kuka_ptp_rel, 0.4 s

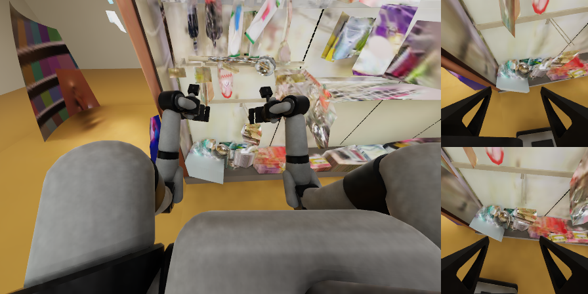R joints -10 2 -4 -132 25 89 19, 593 -128 -98, 77 10 -63, 15 -99 3, 89. L joints -14 9 3 -129 35 89 19, 600 168 -92, 76 -10 -64, -15 -99 -3, 89. Torso joints 488. Base. Camera 65 61 228, 70 0 -71, -1 -100 0

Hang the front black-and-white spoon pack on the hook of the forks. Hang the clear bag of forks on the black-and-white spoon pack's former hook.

R: PTP_REL {A1 0.04, A2 -2.00, A3 -1.17, A4 -0.39, A5 -1.54, A6 0.00, A7 0.00}
R: GRIP(87.6)
L: PTP_REL {A1 0.04, A2 -0.85, A3 -0.62, A4 -0.65, A5 -0.06, A6 -0.84, A7 0.00}
L: GRIP(87.2)
SET_torso({t1 40.0})
